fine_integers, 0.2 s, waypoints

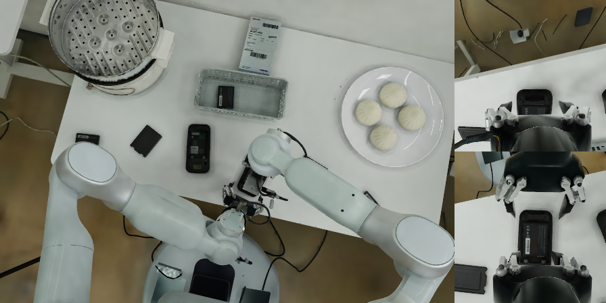R 435 -65 48, -3 1 -100, 25 97 0, 58. L 369 -47 27, 49 -13 -86, 25 97 0, 85. Camera 317 -4 1233, 12 3 -99, 22 -98 -1
43493,-6513,4829,-3904,-30840,-53,5803,36881,-4727,2660,3312,25942,-915,8476

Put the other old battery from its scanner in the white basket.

42614,-6288,4633,-3882,-30841,-55,5731,36763,-4759,2228,3350,25960,-930,8504
